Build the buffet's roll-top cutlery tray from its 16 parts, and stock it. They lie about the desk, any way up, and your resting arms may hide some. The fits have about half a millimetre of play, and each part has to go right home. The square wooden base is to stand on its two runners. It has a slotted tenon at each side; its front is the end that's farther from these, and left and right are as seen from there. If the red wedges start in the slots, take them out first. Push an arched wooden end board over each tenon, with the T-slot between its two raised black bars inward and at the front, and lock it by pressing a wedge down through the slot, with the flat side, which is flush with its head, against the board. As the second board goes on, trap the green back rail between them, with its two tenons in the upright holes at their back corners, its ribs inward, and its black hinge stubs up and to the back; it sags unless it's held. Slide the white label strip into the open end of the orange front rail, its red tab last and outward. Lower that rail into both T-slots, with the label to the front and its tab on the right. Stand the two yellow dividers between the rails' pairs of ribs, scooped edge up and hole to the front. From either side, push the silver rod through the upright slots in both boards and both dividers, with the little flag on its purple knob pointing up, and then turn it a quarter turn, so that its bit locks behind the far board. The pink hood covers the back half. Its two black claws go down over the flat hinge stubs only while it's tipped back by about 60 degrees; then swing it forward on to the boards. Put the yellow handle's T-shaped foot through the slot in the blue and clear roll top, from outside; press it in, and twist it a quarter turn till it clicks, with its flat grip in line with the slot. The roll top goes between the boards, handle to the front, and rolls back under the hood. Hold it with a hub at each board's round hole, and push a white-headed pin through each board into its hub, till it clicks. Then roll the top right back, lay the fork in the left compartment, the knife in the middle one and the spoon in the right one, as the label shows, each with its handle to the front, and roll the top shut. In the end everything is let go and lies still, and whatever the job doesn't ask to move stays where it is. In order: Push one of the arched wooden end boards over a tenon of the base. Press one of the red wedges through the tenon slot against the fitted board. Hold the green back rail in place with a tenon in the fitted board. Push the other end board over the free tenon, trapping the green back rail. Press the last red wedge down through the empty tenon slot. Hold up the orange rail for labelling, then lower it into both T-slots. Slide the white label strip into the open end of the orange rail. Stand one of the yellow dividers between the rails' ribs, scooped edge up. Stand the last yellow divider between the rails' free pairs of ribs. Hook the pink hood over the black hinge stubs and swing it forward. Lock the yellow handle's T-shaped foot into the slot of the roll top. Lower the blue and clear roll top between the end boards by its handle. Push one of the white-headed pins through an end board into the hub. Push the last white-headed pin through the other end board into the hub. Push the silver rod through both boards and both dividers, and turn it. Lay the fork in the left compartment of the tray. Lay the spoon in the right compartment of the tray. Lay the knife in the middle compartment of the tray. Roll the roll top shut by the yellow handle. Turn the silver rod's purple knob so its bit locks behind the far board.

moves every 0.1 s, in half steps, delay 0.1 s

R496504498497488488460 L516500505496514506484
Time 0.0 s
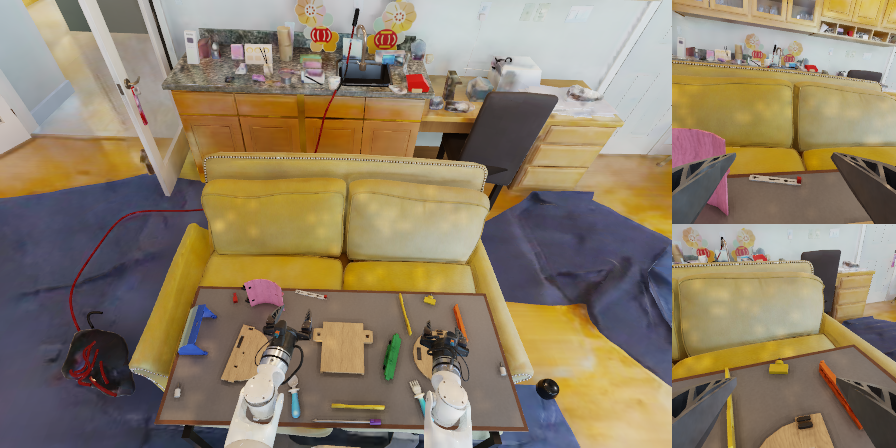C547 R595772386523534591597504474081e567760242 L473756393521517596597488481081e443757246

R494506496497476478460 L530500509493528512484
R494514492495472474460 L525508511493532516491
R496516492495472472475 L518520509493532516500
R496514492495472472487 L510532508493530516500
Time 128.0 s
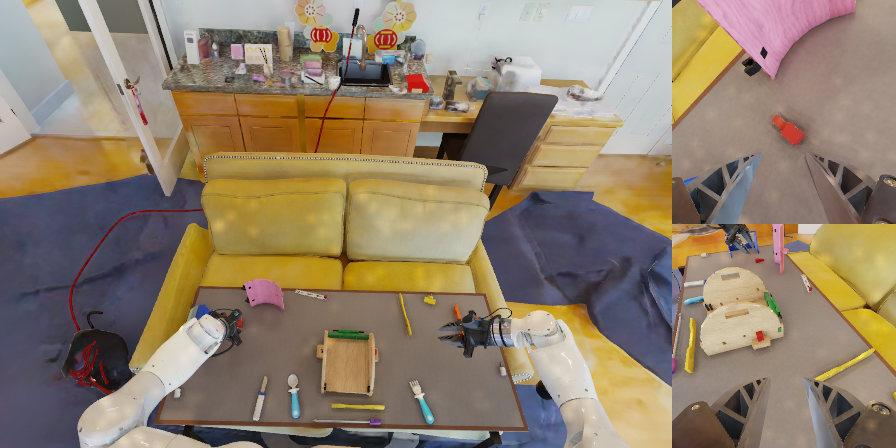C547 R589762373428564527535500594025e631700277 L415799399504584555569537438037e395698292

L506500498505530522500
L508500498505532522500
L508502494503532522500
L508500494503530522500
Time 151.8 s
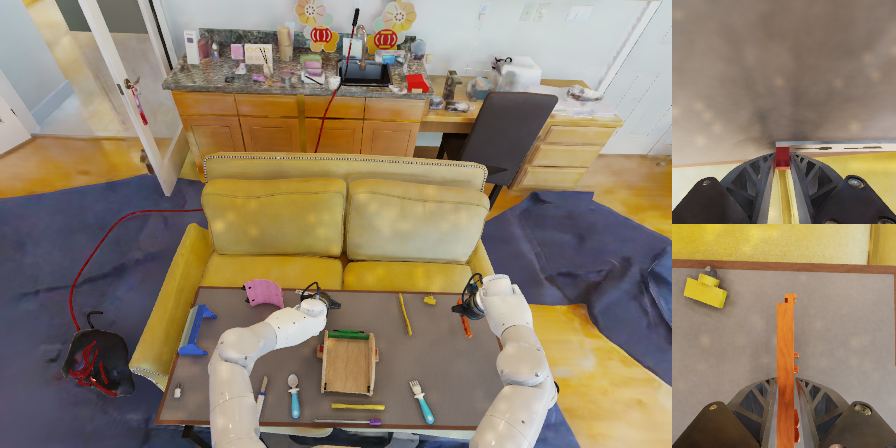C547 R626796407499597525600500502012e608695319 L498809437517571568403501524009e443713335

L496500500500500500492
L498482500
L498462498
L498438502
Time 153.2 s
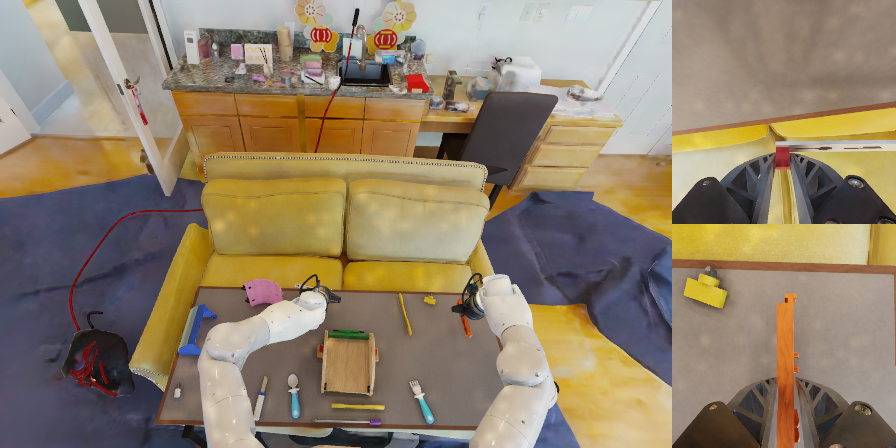C547 R626796407499597525600500502012e608695318 L497797437517571568403501524009e437706335

hold
R472494501502498508490 L504470492502508498492
R442486503503498516490 L505442482504518494492
R448482506503498514490 L503448486504516496492
R446482508503498514490 L503454482504516496492
R438480505503498518490 L509444476504520494492
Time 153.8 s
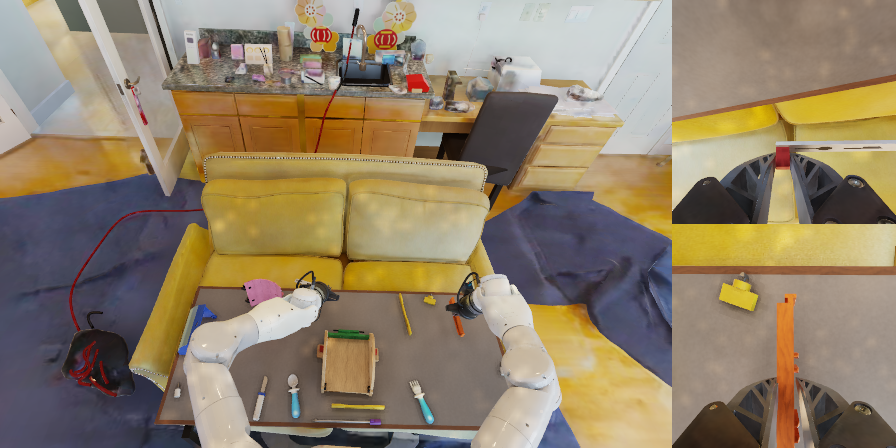C547 R617795407491596526600508504012e610694317 L498788434526569568406503533009e430701333

R426478505503496520490 L503432478506522494492
R454484504503498512490 L505456486504514496492
R452484502503498512490 L503460480504514498492
R440480501503500516490 L509448470504520496492
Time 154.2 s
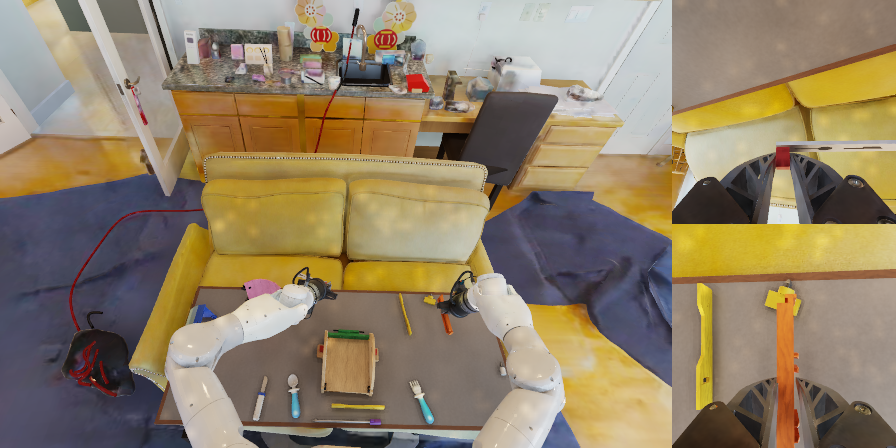C547 R606792407480594527598519505012e611692316 L499777430537565566411505545009e422695329

R424476503503498520490e502484498 L507434470506522494492
R452482502503498514490e496484502 L505460480504514496492
R454484500501498512490 L506470466502514496492
R440482499501498516490 L512468445504520494492
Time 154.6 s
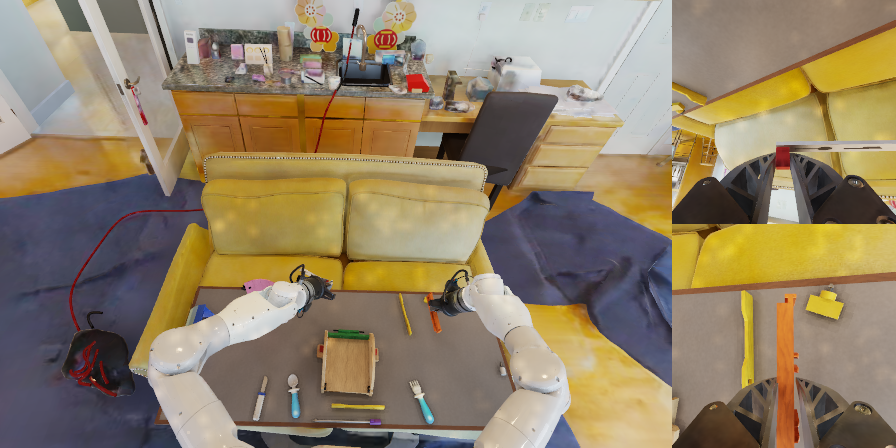C547 R594788408470591529595530506012e612690315 L501767425548562562417507556009e416691324

R426478499501498520490 L513460439506522494492e458498460
R454484502503500512490 L508478462504514496492
R454484500503500512490 L512488455502514496492
R442478497501500518490 L515496437504520494492
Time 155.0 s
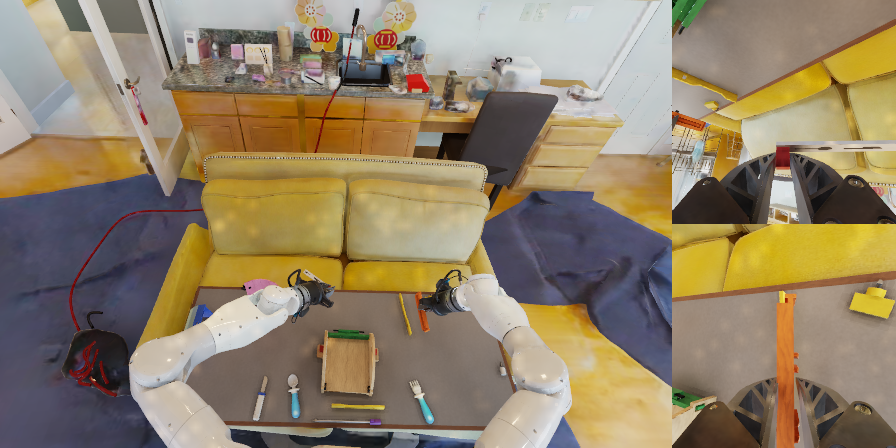C547 R583785407460587529592540507012e613690314 L503760415558558557426508566009e409691318

R428474497501498522490 L517494427506524494492
R454484498501498514490 L510498452502514496492
R454488496501500512490 L512500453502514496492
R438482495499500518490 L515500437506520494492
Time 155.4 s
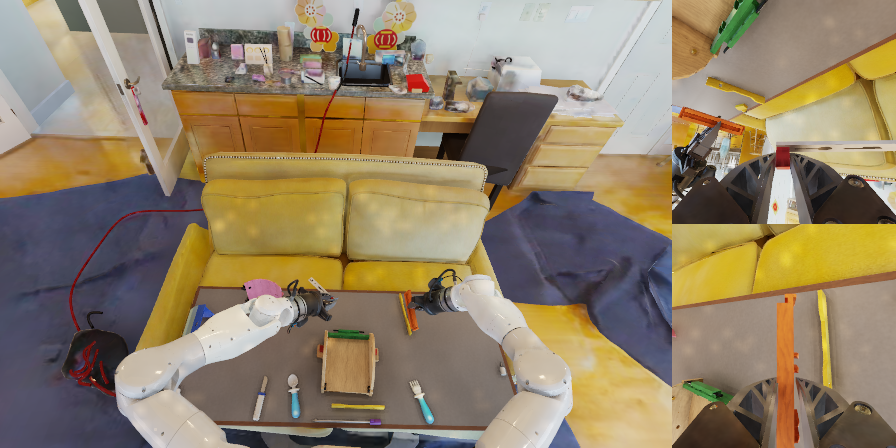C547 R572781407450582529586550507012e613690314 L505759404567554551435509576009e405691312

R426478491499498520490e496496504 L515504425504522494492
R452486494501498514490 L510506450502514496492
R452484492499498514490 L512504451502514496492
R442480493499500518490 L515504435504520494492
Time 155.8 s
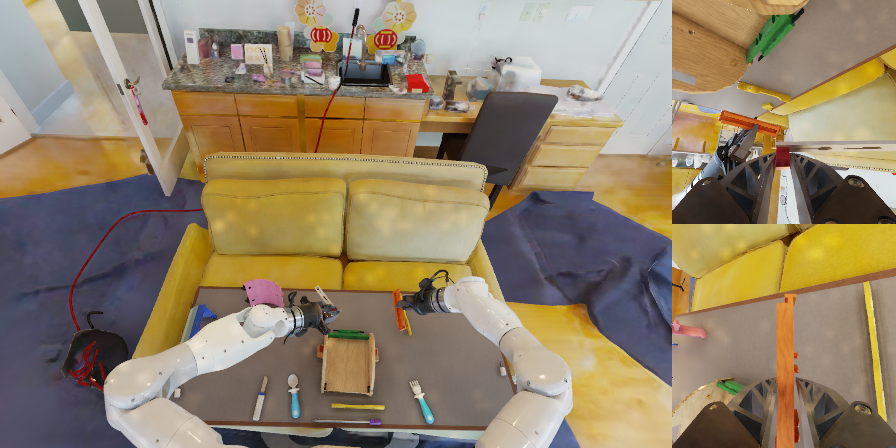C547 R561778405441575528580560508012e613690314 L508759392575550543446509584009e401692307

R428478491499500520490 L517506423504522492492e483518471
R452488492499500512490 L510506450502514496492e489516478
R454486492499500514490 L512500451502514496492
R440480491497502518490 L515498439506520494492
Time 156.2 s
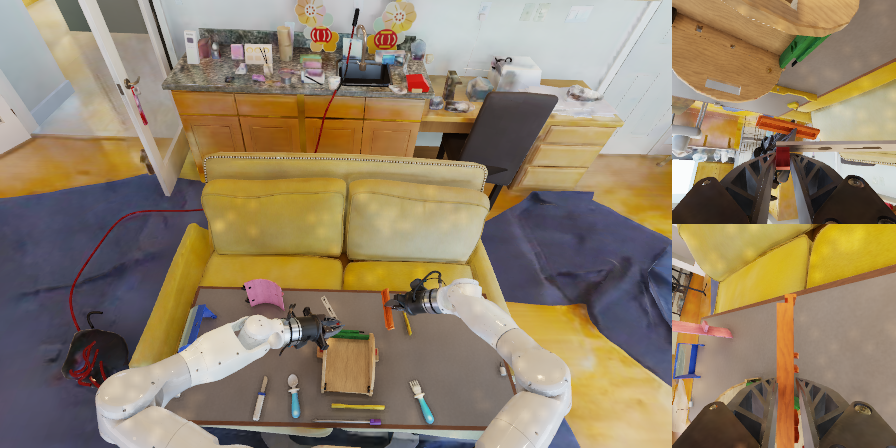C547 R550774404433569528573568507012e613691314 L511759380582546535457508590009e399694303

R429476487497500522490 L515504425504522492492
R454484492499500514490 L510506450502514496492
R452484490497500514490 L510504450502514496492
R439478489495500518490 L513502435504520494492
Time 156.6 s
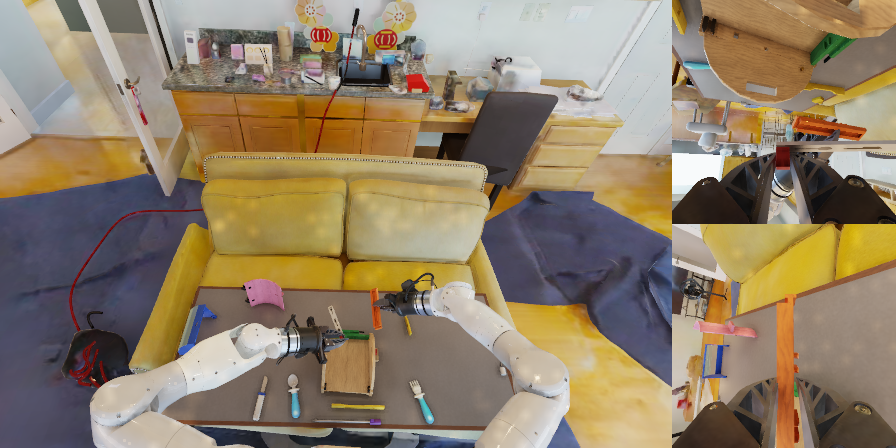C547 R539771402425560528564577505012e613692314 L513759369587542525469507595009e397695299

R429476483495500520490 L515506425504522494492
R451484488497500514490 L510504450502514496492
R459486490497500512490 L510504457502512496492
R460484492497502514490 L510502456502514496492
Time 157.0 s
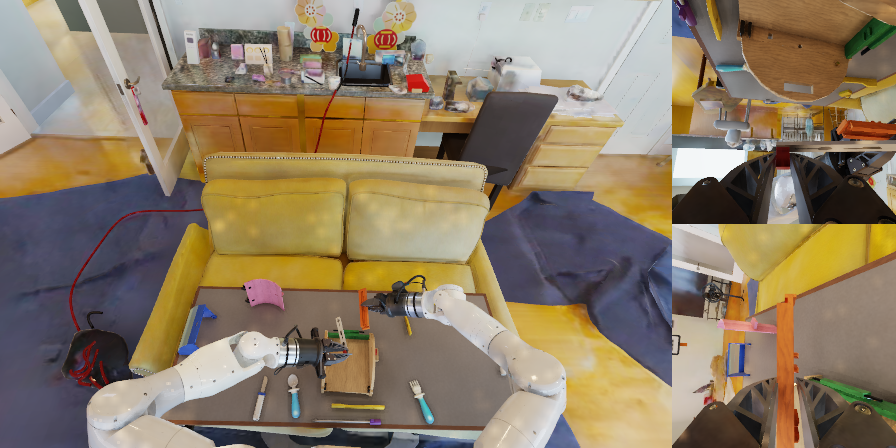C547 R528767400419552526555584502012e612693315 L516759357591538515482505598009e396695297

R455484488497500514490 L510504454500512496492
R463488490496500510490 L506502464502510498492
R472490493498500508490 L505504470502508498492
R478492495498500508490 L505502476502506498492
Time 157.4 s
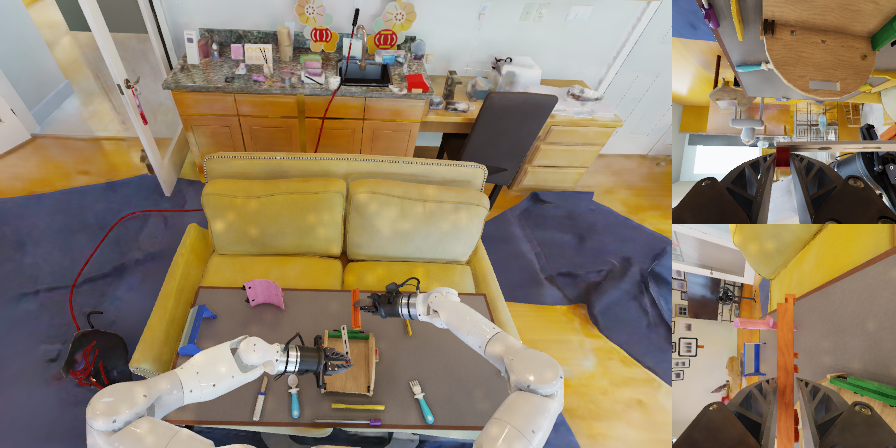C547 R521764398415546526548588499012e612694315 L517758350593536508490504599009e396696297

R480492495498500506490 L505504478500506498492
R482492497498500506490 L503502480500506498492
R486494499 L501504488
R492498498 L506502490500508498492
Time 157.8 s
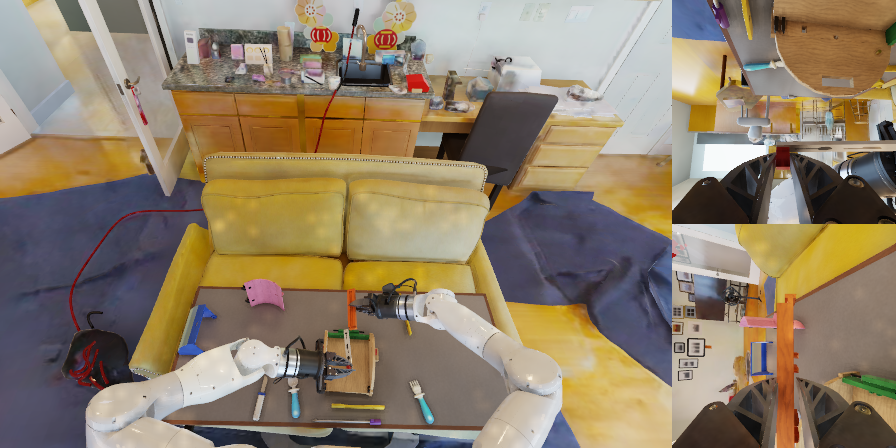C547 R518763397414543526544590498012e611695316 L518758346594534505493503600009e396696297

L512502489502512496492
L512502493502510496492e509512516
L506502496e502512506
hold
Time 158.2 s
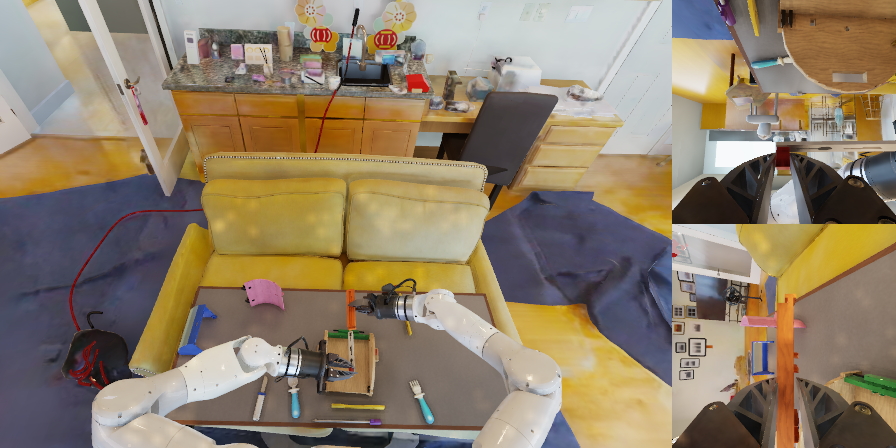C547 R518763397413543525544590498012e611695316 L520758345595532500499502600009e397697299

hold
L500504498
L500504498
hold
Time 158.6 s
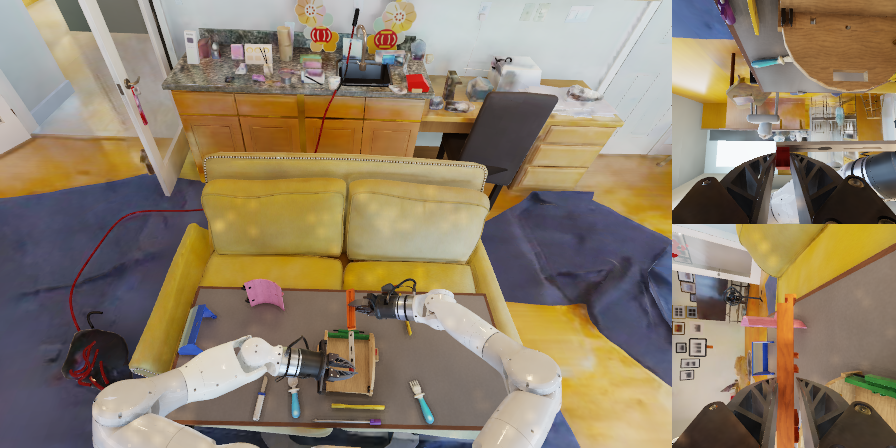C547 R518763397413543526544590498012e611695316 L520758345595532500500502600009e397697299

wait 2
L500500504
L500500510
L501498514500500502492
L501496514
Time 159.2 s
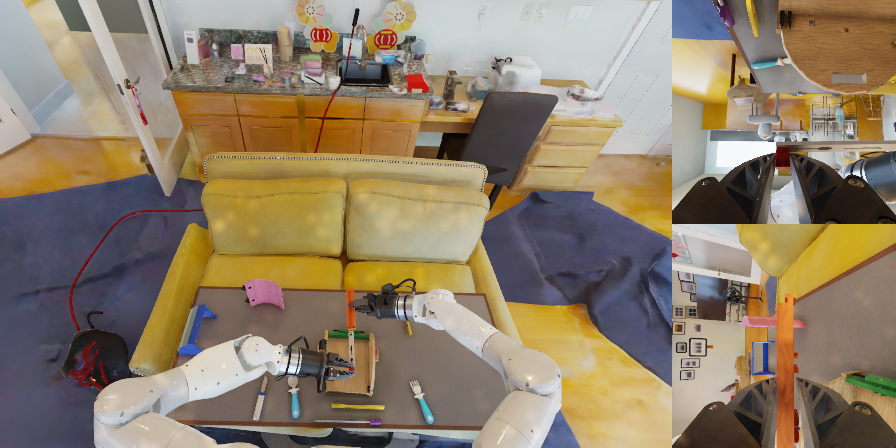C547 R517763397413543525544590498012e611695316 L520759345595533499500502600009e398697300

L501496516
L501498516
L501498518
L499498518
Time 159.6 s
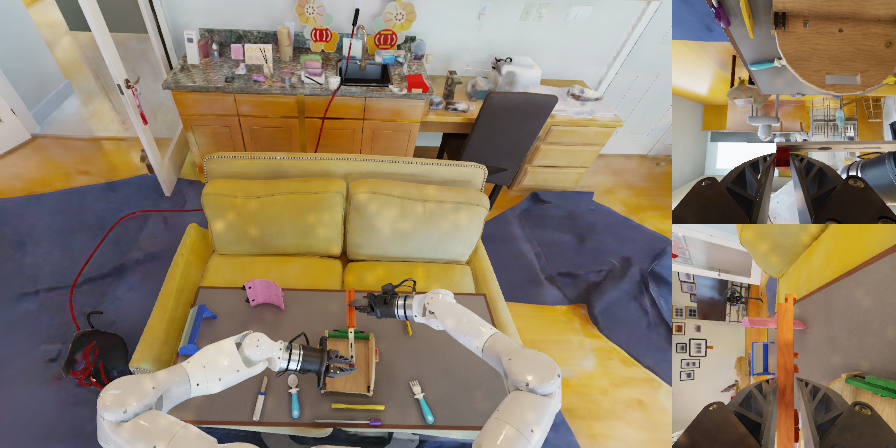C547 R518763398413543526544590498012e611695316 L520759347594533499500503600009e398697301

L499496522
R498500496 L499496526
R498500494 L497496524
R496500492 L497496520
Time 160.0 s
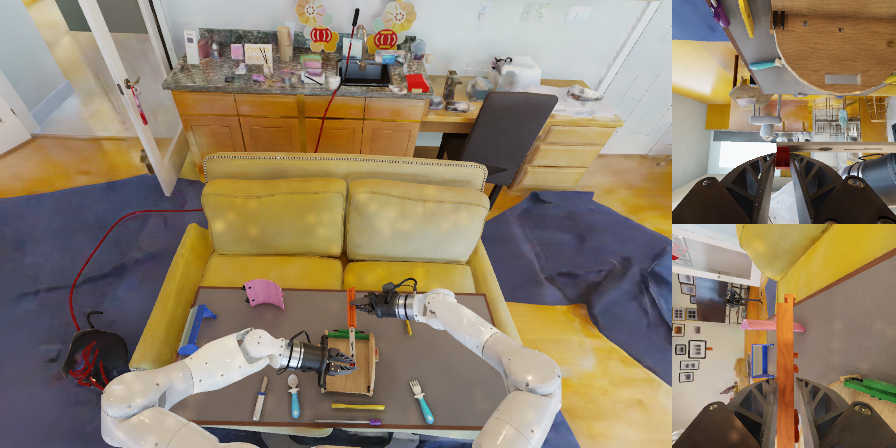C547 R518763398414543527544590498012e611695316 L520759348594533497502503600009e399698303

R494500492 L497496520
R494500492 L495496520
R494500490 L495496520
L496496510
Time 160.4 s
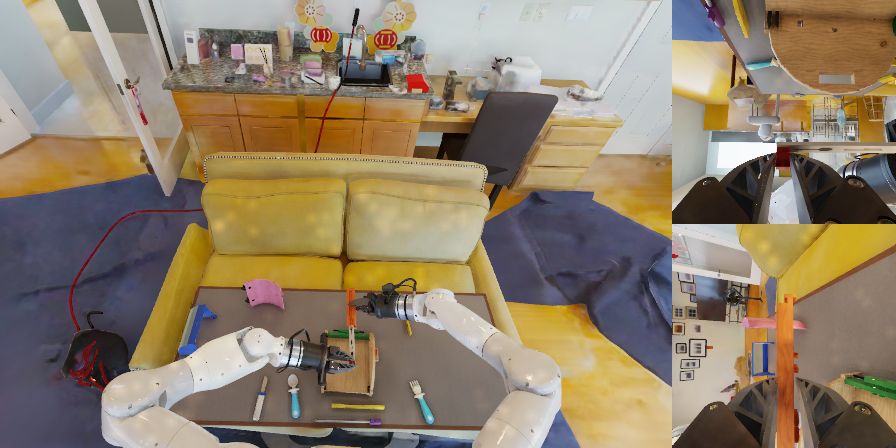C547 R518763397413543525544590498012e611695316 L520759350594533498501503600009e399698303

R504500502 L500498504
R504500502 L500498504
R504500504 L500498502
R504500504
R504500504
R504500504
R504500504
R504500504
R504500504
R504500504 L499498524
R504500504 L500498546
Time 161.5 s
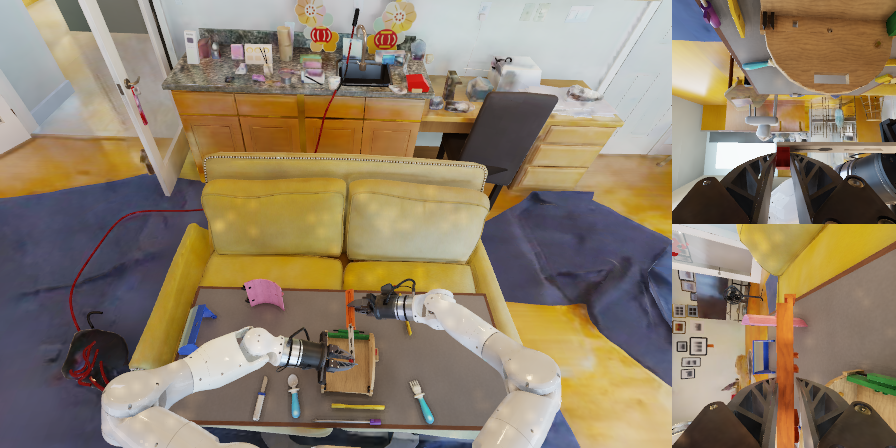C547 R517763397413543525544590498012e611695316 L520759352594533499500502600009e400698304

R502500504 L499500558
L499500558
L499500558498500500492
L501500558
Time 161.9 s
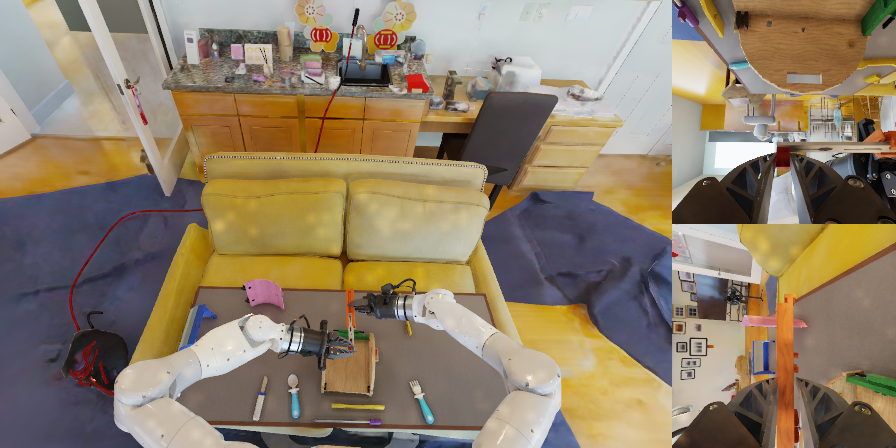C547 R517763397413543525544590498012e611695316 L520759362594533499500503600009e403698310

L501502560
L499502558
R496500492 L496502542500498502514
L499502514500500502508
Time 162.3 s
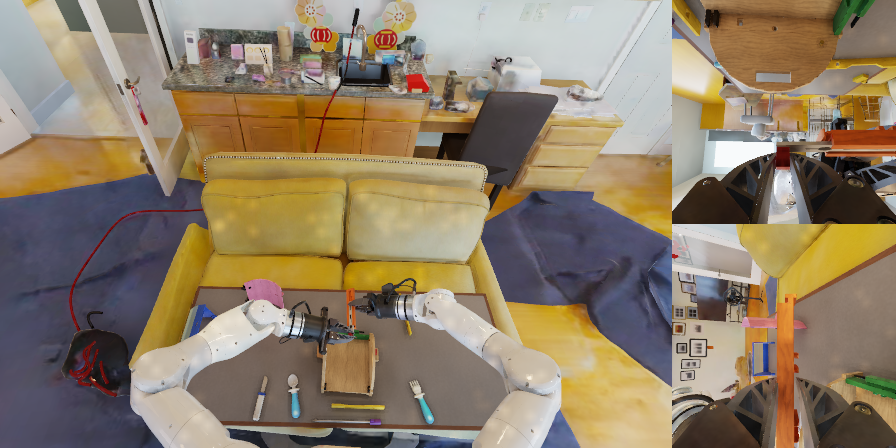C547 R518763397413543526544590498012e611695316 L520759372594533498501503600010e408699316

L500502502500500500505
hold
hold
hold
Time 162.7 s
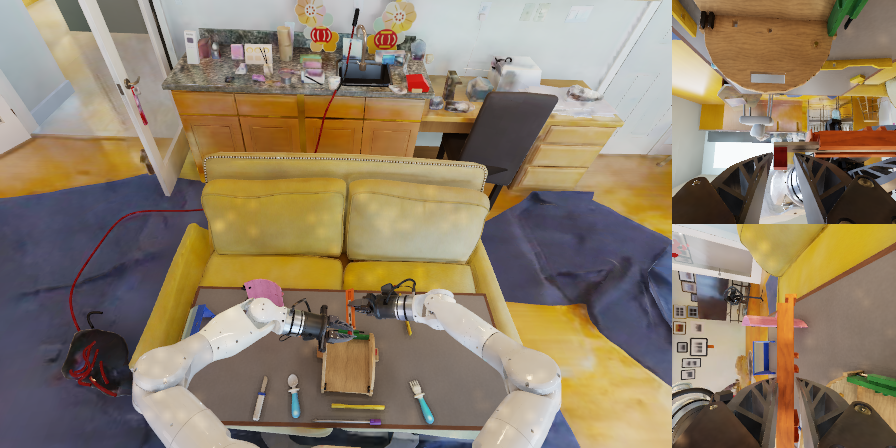C547 R517763397413543525544590498012e611695316 L520759373594533499500503600017e409699317

L492500504
L486498507
L489500521
L493500530
L499500522
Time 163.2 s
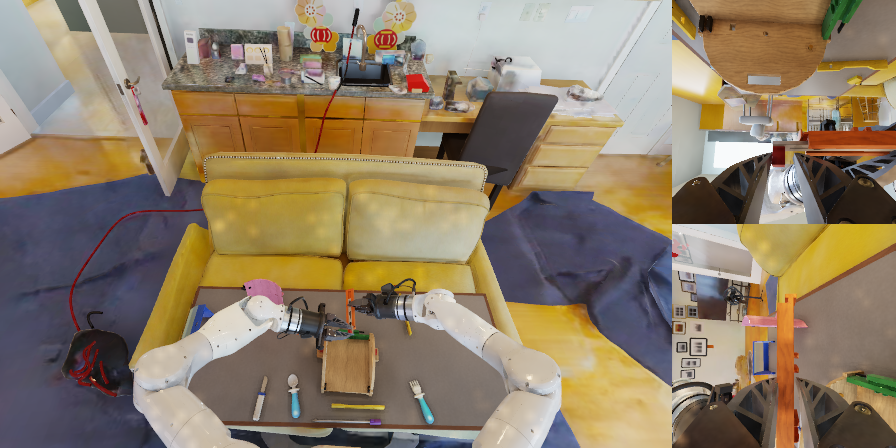C547 R517762397413543525544590498012e611695316 L518759376594533498500503600017e409699317

L501500518
L501500518
L501500518
L499502516e506512506
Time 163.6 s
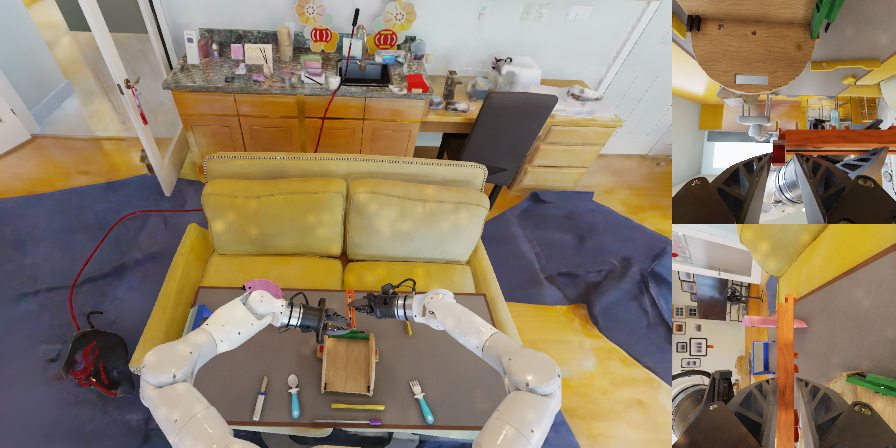C547 R517763397413543525544590498012e611695316 L518759380594533499500503600017e412700319

L500502508e502512502
L500500508
L500500508
L500502510
